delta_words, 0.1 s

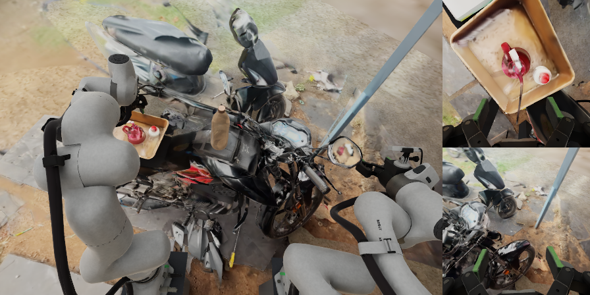R 544 751 444, 4 53 84, 100 -4 -3, 91. L -392 901 745, -14 99 4, 70 7 71, 91. Camera 1950, 1 84 54, 100 -2 0

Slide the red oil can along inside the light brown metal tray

L left 10 down 5 away 12 ccw 1 tipleft 1
